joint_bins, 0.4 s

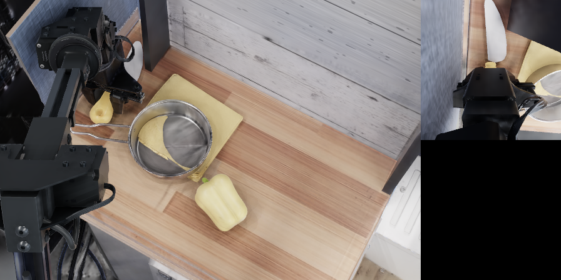R joints 30 40 -10 0 59 21, 355 212 14, -1 -1 -100, 16 -99 1, 23. Camera 72 -106 778, 36 21 -91, 52 -86 0

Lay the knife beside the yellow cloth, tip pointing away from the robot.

128 128 126 128 130 129 188
